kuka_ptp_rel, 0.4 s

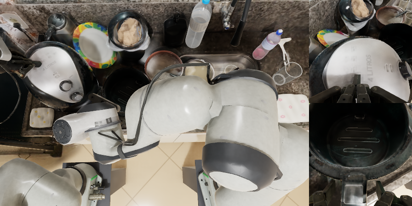R joints 30 23 39 -123 -47 127 130, 275 167 120, 34 -19 -92, -47 -88 1, 75. L joints -28 -44 54 -149 1 131 74, 427 408 322, 34 -47 -81, -81 -59 0, 1. Camera 71 -21 974, 29 -1 -96, -2 -100 0

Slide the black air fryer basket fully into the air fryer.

R: PTP_REL {A1 -0.01, A2 1.09, A3 -0.79, A4 -0.01, A5 -1.42, A6 0.78, A7 0.62}
R: GRIP(73.9)
L: GRIP(0.0)
